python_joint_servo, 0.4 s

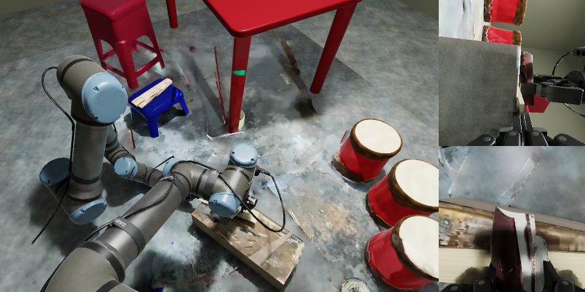R joints -53 -104 -104 -65 91 1, 504 -85 128, -2 -2 -100, 58 -81 0, 51. L joints -73 -120 -153 -62 -19 -302, 416 27 97, 57 -81 16, 1 20 98, 5. Camera 260 -400 1034, 29 51 -81, 87 -49 0
right.servo_j([-0.921, -1.808, -1.820, -1.139, 1.587, 0.024])
right.gripper.move(0.051)
left.servo_j([-1.281, -2.087, -2.662, -1.074, -0.329, -5.268])
left.gripper.move(0.005)

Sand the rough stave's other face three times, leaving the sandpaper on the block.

right.servo_j([-0.941, -1.817, -1.811, -1.141, 1.585, 0.003])
right.gripper.move(0.011)
left.gripper.move(0.000)
